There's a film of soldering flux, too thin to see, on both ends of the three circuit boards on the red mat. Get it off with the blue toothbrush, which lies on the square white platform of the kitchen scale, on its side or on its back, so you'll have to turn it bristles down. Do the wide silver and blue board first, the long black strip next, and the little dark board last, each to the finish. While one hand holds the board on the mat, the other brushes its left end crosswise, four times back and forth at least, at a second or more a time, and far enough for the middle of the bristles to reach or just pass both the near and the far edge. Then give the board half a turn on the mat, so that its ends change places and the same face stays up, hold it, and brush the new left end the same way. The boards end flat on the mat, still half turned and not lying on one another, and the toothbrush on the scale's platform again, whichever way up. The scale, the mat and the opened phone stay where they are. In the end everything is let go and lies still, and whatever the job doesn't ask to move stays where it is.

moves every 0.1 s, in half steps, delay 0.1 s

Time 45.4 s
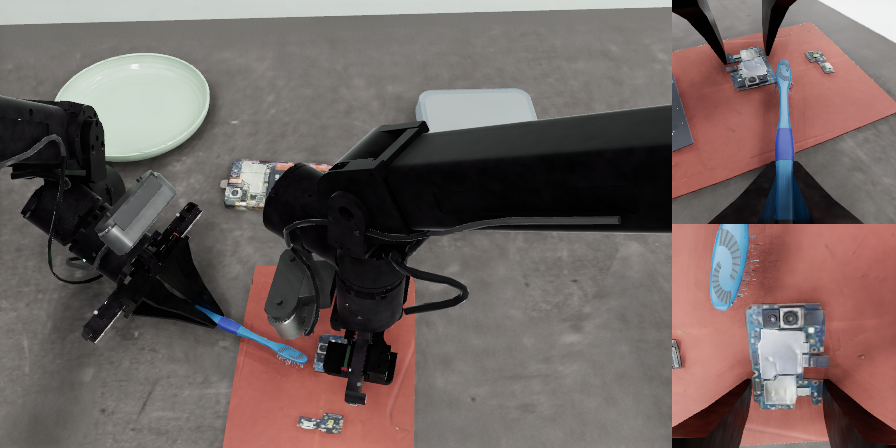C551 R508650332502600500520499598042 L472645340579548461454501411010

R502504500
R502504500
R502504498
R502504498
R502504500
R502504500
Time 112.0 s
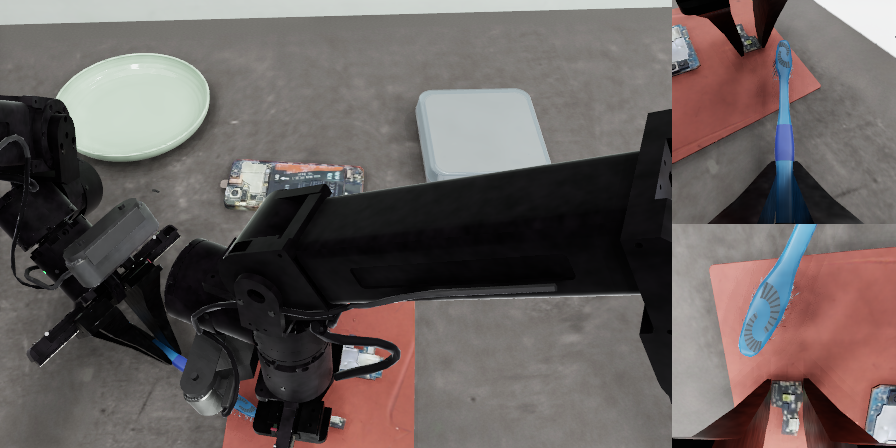C551 R493650316503600499516500599021 L463643328563564456443499418010

R491500507502498504510 L500498498502496498491
R493500513506500503500 L500498498502496498491
R497494514506500505500 L500500498502496498491
R501490514506500505500 L500500498502494498491
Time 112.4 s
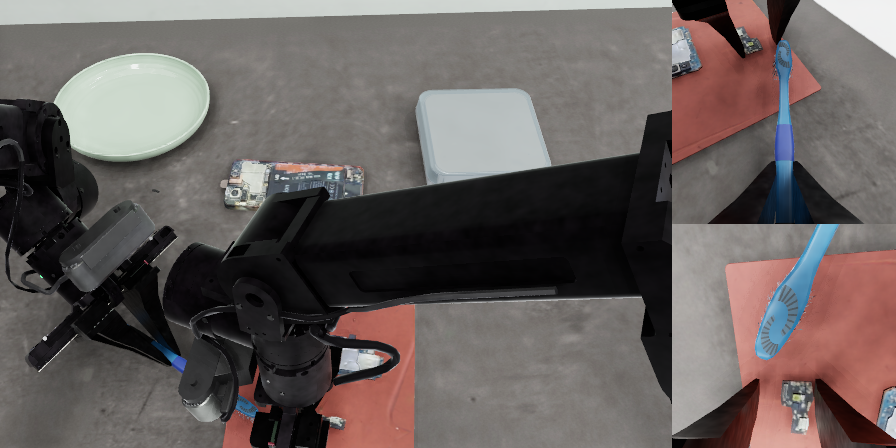C551 R493650315503600498515502599032 L463642328564564458444501417010

R515490513505500506500 L508502497
R524488506503500506500 L514504495
R522488498501498506500 L518506496
R508490497499498506500 L512504497
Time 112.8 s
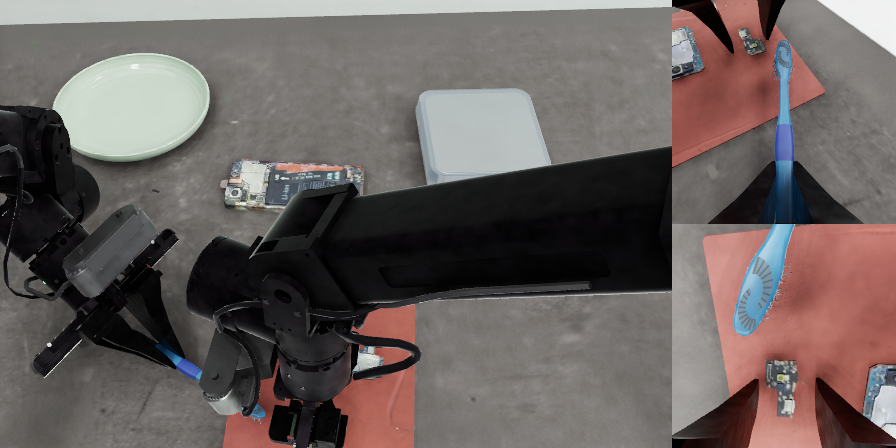C551 R497649317502600501515499599033 L465643328565564459446502416010

R504492498499498506500 L512504497
R506494499499498508500 L512504495
R508492497499500506500 L516504495
R508492497499500506500 L516504495
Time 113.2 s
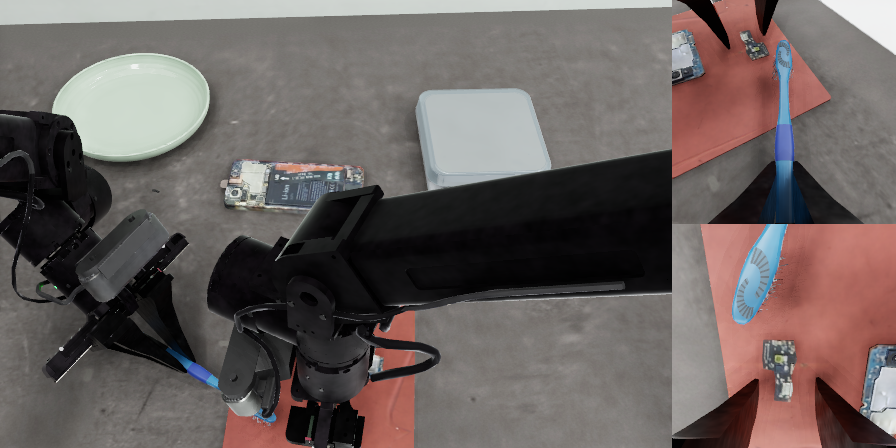C551 R500649317500600502515498599033 L467644327565564459446501416010

R508494497499498506500 L516504495
R506494497499498506500 L512504497
R500492498499498506500 L508502499
R494492497499498506500 L504502498
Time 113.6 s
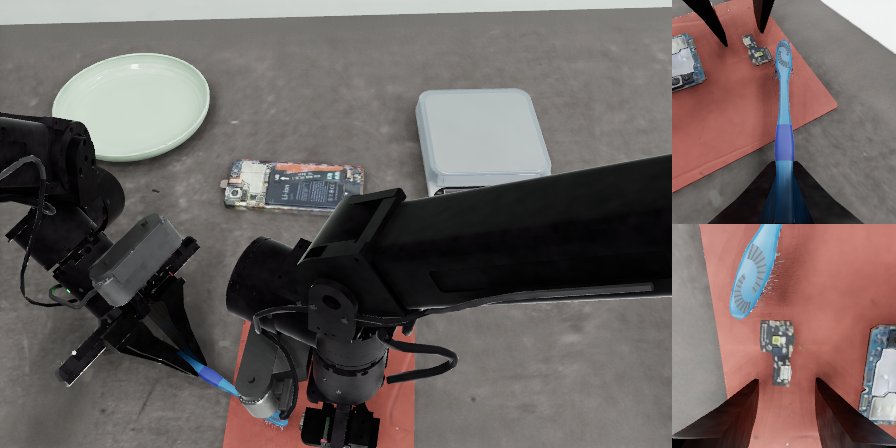C551 R503649317499600502515498599033 L469645327565564459446501416010

R494492497
R494492497
R494492497
R494492497
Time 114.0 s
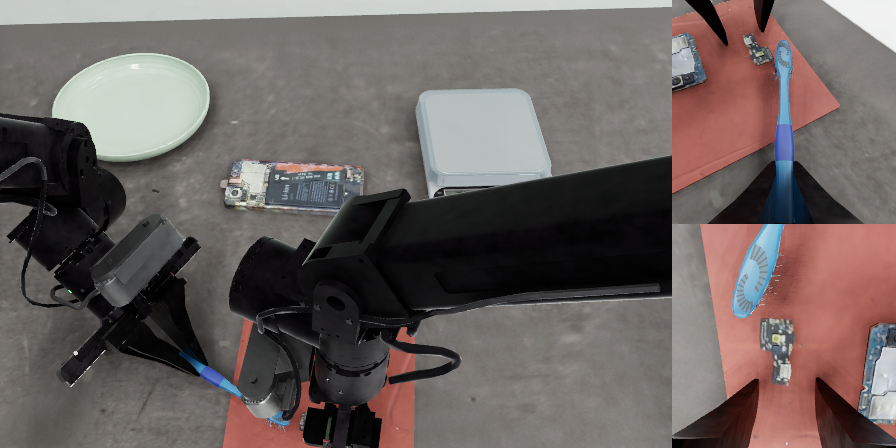C551 R503649317498600502515498599033 L469645327565564460446501416010

R494494497
R496496498
R496498500
hold
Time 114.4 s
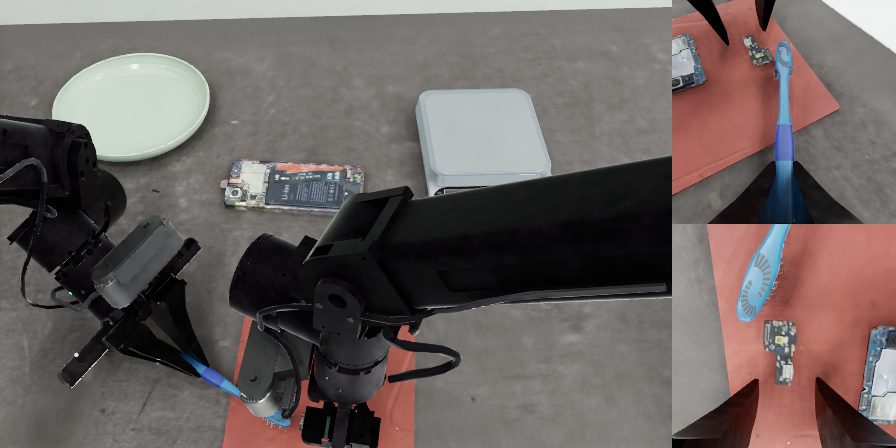C551 R502649316497600502515499599033 L470645326565564460446502416010

hold
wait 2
R502504496498508500500
R502508496498516498500
R502510496498516498500
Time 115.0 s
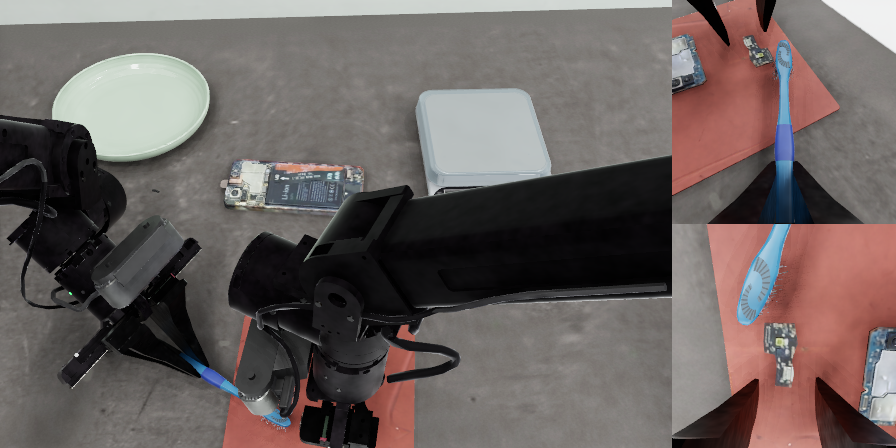C551 R502649316497600502517499599033 L470645326565564460446502416010

R502510498498508498500
R500510500
R500512500
R500512500
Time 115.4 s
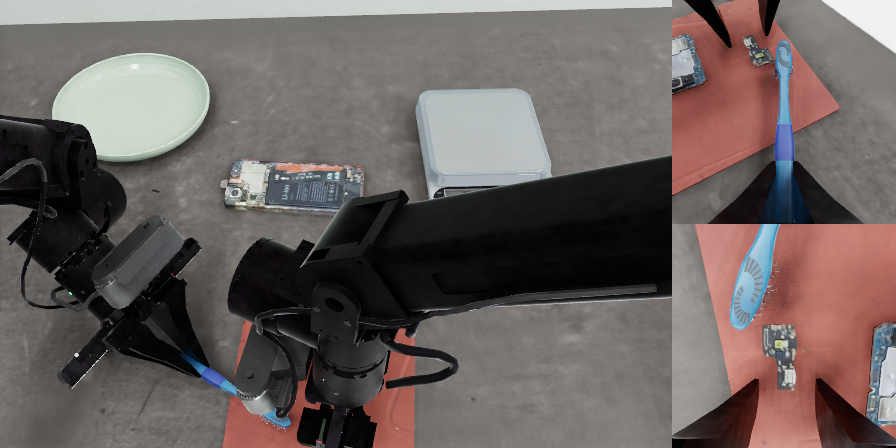C551 R502650316497600501521500598033 L470645326565564460446502416010

R500500500
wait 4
R500500500
R500500500500500500475
R502500500500498500475
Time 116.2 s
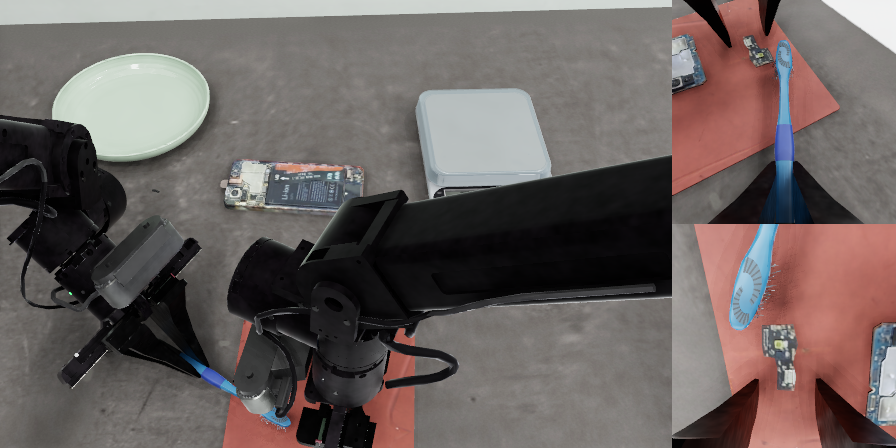C551 R502650316498600501522500598027 L470645326565564460446502416010

R500500498500498500487
hold
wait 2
R500502498499500494500
R500504498497500488500
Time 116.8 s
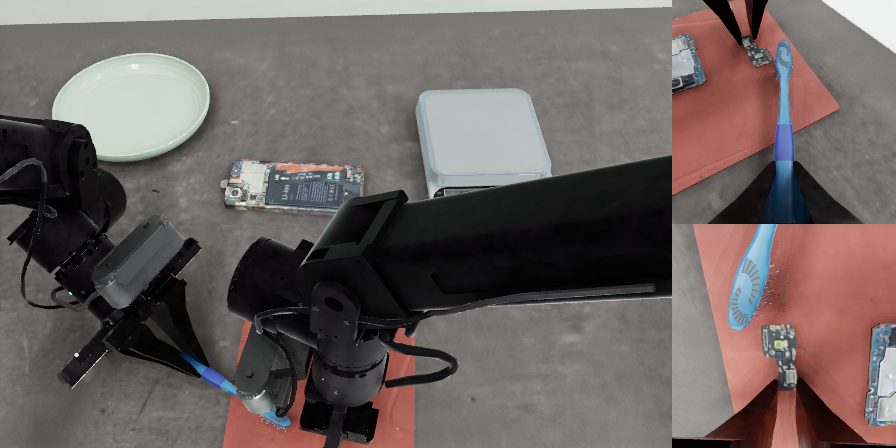C551 R502650316498600501521499598010 L470645326565564460446502416010

R502504500497500490500
R502504500
R500504498
hold
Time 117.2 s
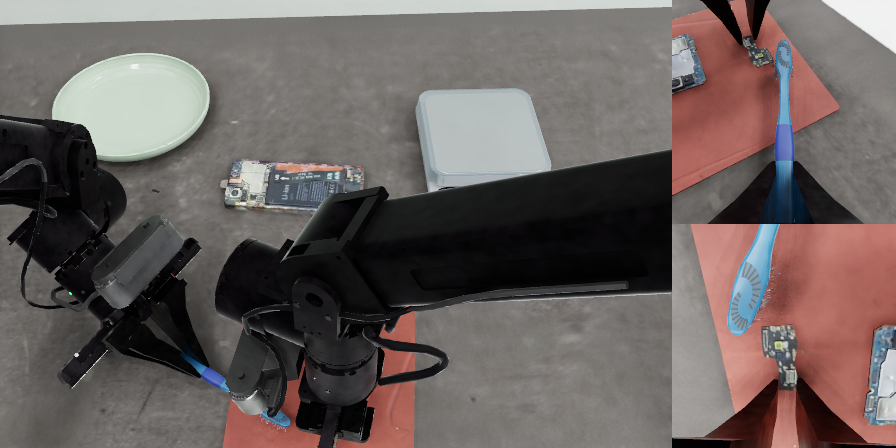C551 R502650316503600500521499598010 L470645326565564460446502416010

R500504498
R500504500
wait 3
L511500507
L521500514
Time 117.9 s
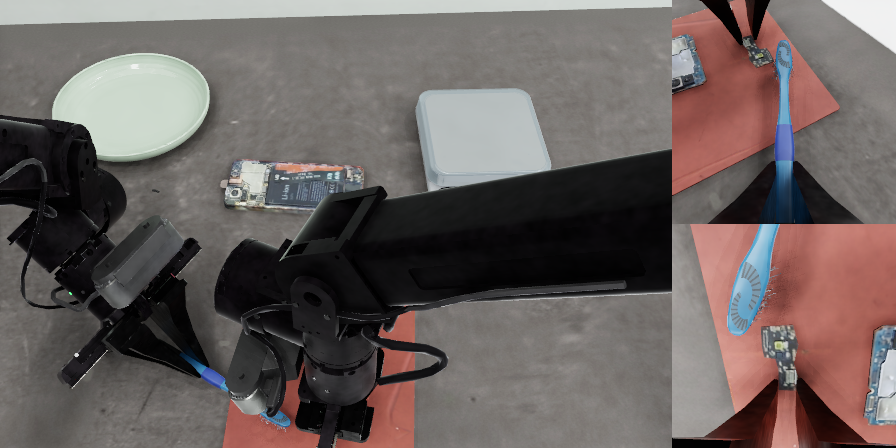C551 R502650316503600500521500598010 L470645326565564460446502416010

L519500514
L515504511
L515506509
L517506510
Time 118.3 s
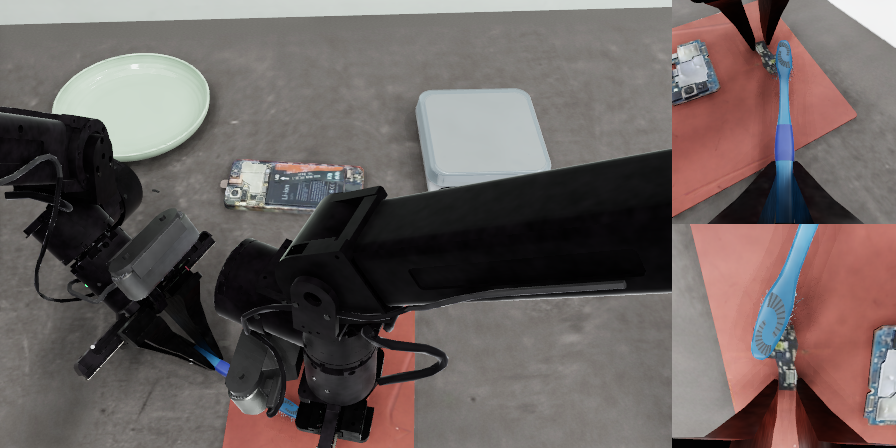C551 R502650316503600500521500598010 L473645328565564460446502416010

L511504507
L510508505
L512512505
L514514505
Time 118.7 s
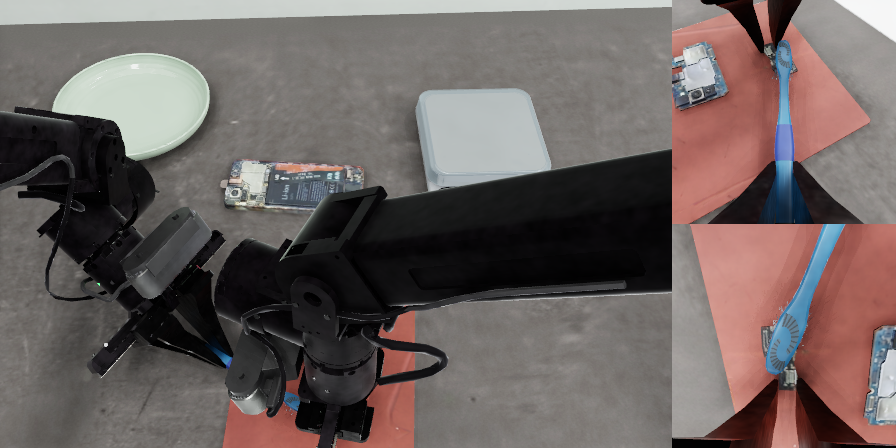C551 R502650316503600500521500598010 L475645329565564460446502416010

L510510505
L504506504
L500504504502500502491
hold
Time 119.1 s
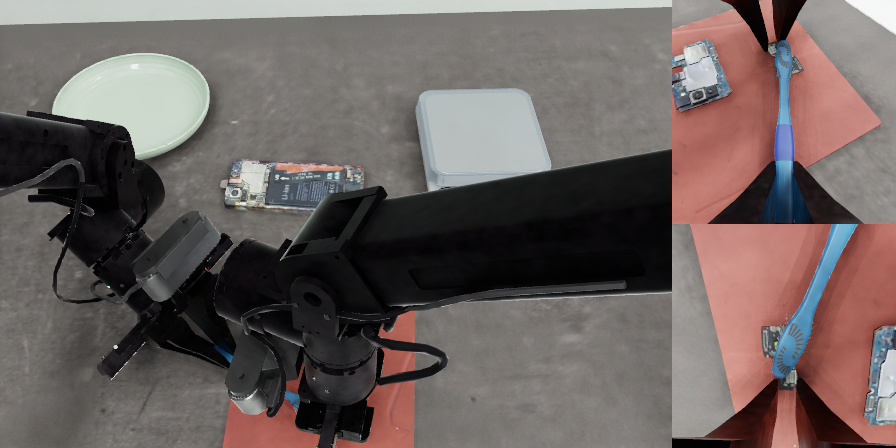C551 R502650316503600500521500598010 L477647329565564460446502416010

L500502502504500504491
L500502502503500506491
L498502502505500506491
L496504500503502506491
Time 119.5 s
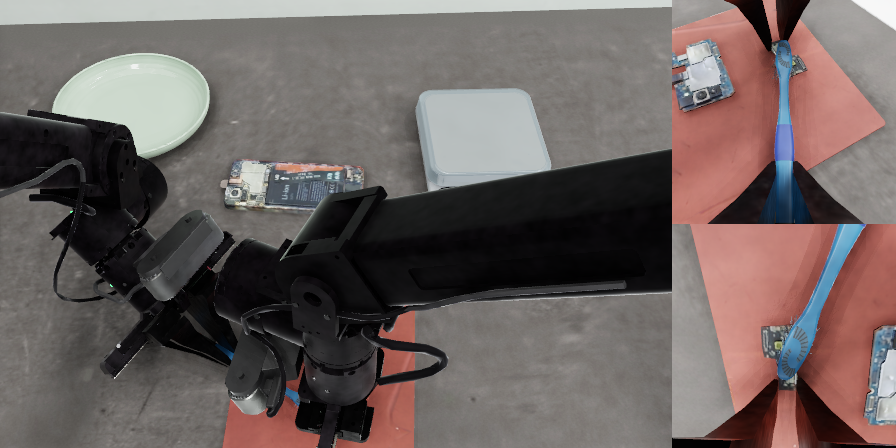C551 R502650316503600500521500598010 L477647330565566461447502415010

L496504500503502506491
L496504500503500508491
L496504502505500508491
L500500500500500500491
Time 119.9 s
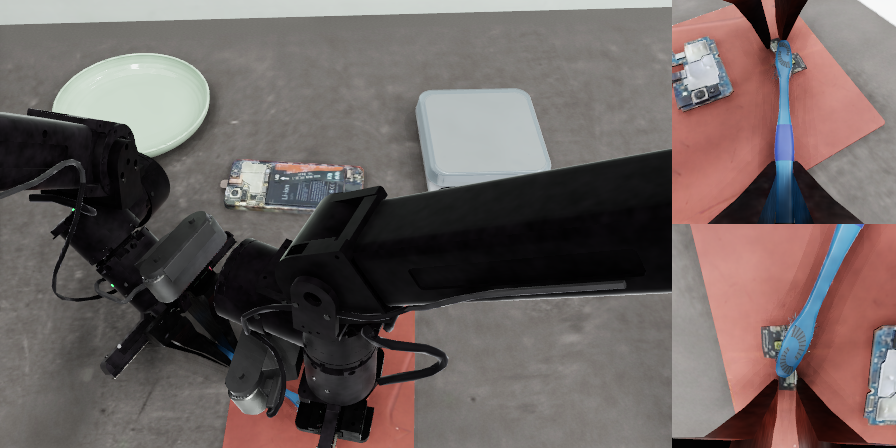C551 R502650316503600500521500598010 L477646330563568462446502416010

L500500500
hold
hold
hold
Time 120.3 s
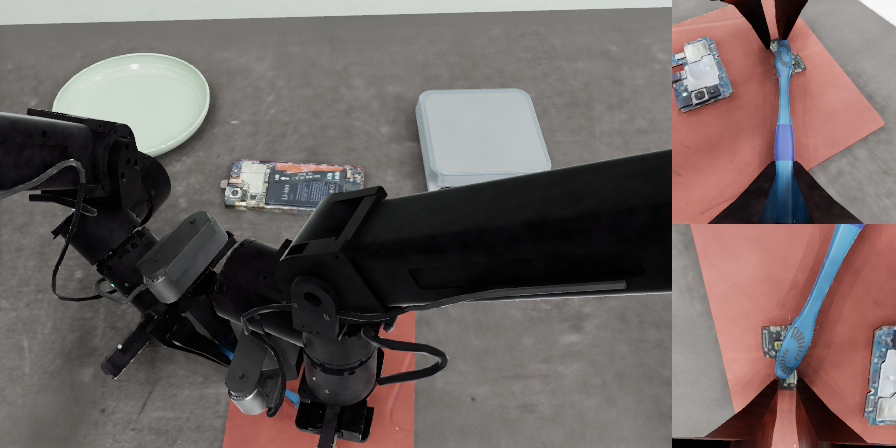C551 R502650316503600500521500598010 L477646329563568462447502416010

L500502504500498498491
L499502510
L499504508502496496491
L498504504503496494491
L495504494503496494491
L493504487504496496491
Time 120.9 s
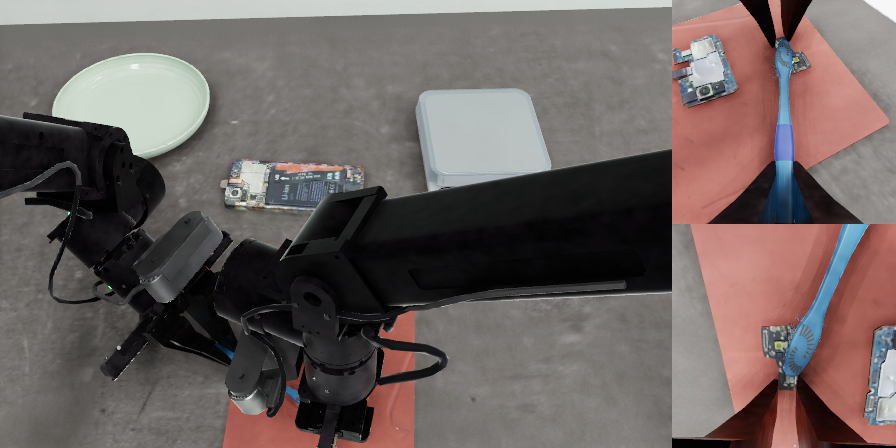C551 R502650316503600500521500598010 L477647330566566463449504414010

L494504479
L494502477
L494502479
L495502484
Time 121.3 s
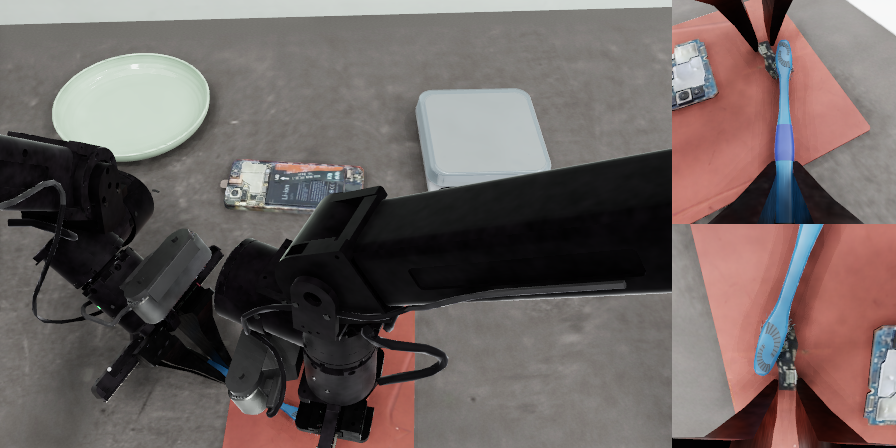C551 R502650316503600500521500598010 L476647326567565465450505414010

L497502492
hold
L501500508
L501500514
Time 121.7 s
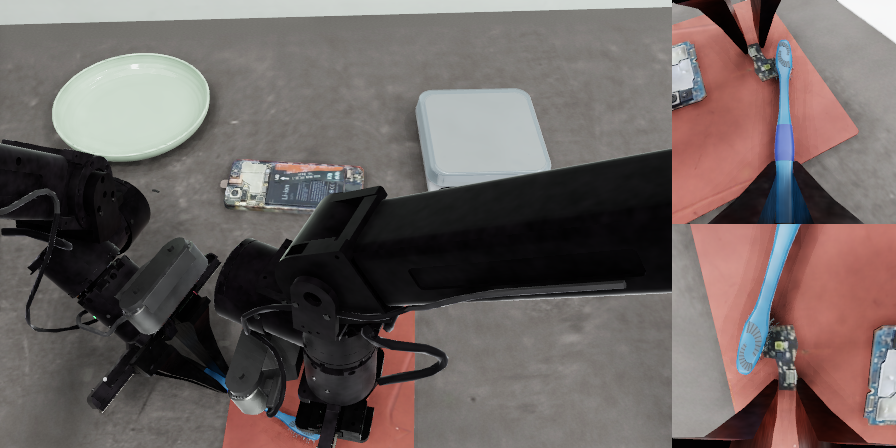C551 R502650316503600500521500598010 L476647324567565465450506414010

L504500522
L504502526
L502502522
L500502518
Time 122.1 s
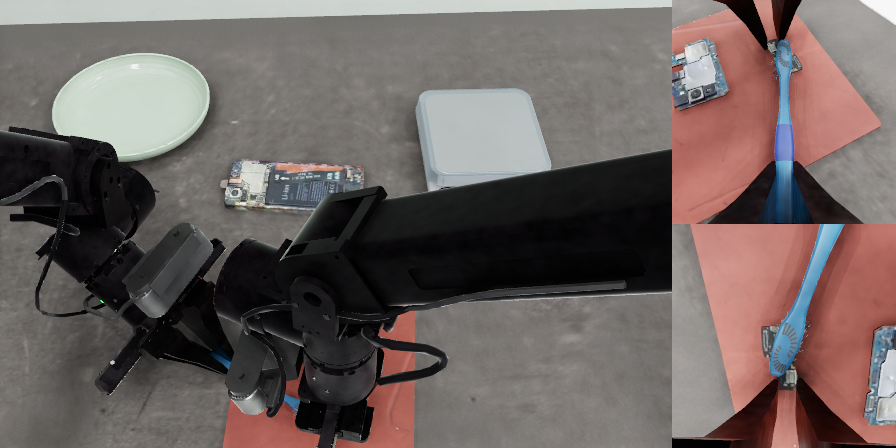C551 R502650316503600500521500598010 L477647329567566466450507414010

L499504508
L498504502
L497502494500500504491
L495502486
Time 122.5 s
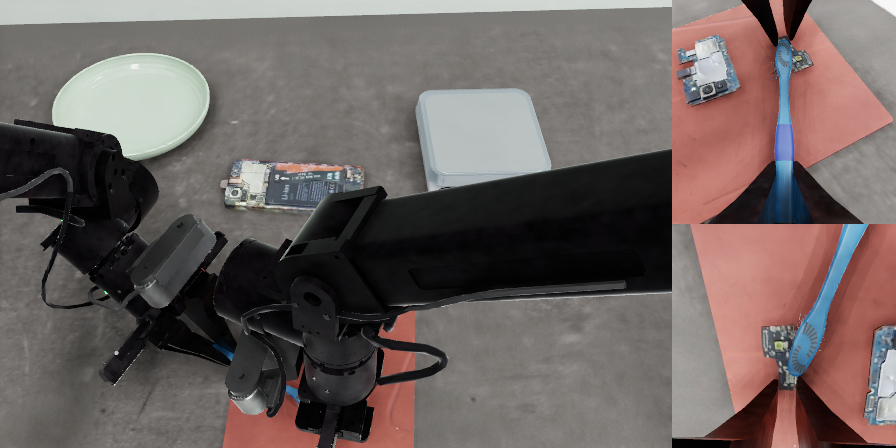C551 R502650316503600500521500598010 L477647330567566466450507414010

L494504477
L494504473
L494504477
L496502482
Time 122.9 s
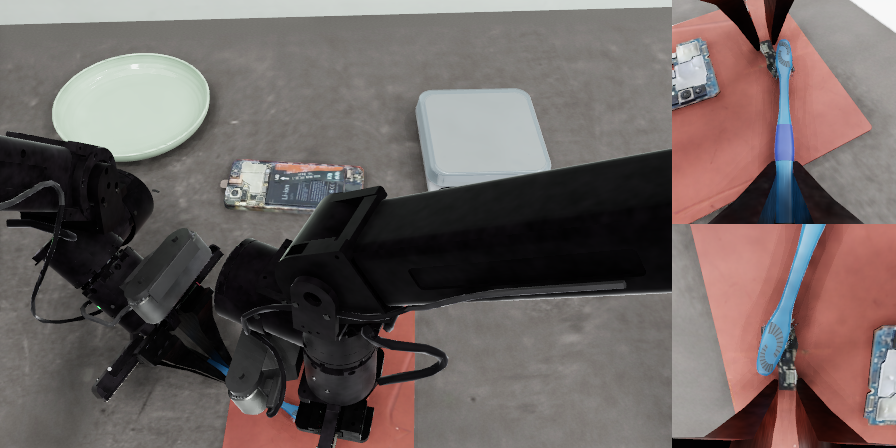C551 R502650316503600500521500598010 L476647326567566466450506413010

L497502490
L498502496
L499502506
L501502514
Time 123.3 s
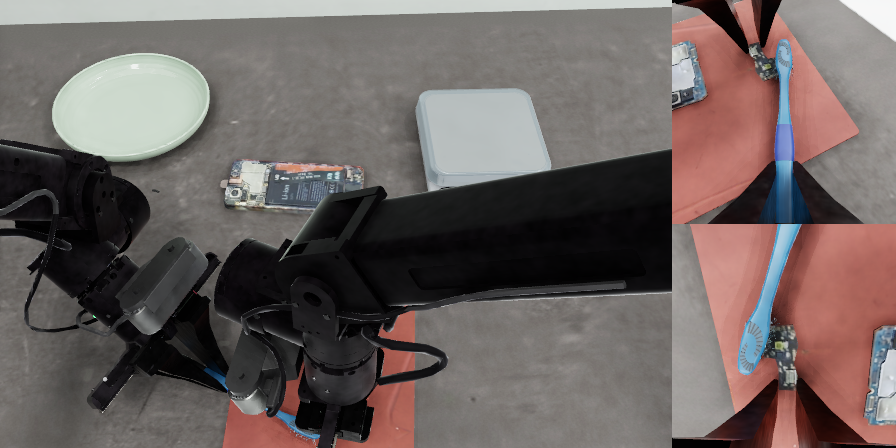C551 R502650316503600500521500598010 L476647324567566466450506413010

L504502522
L504502524
L502502522
L502504518500500504491
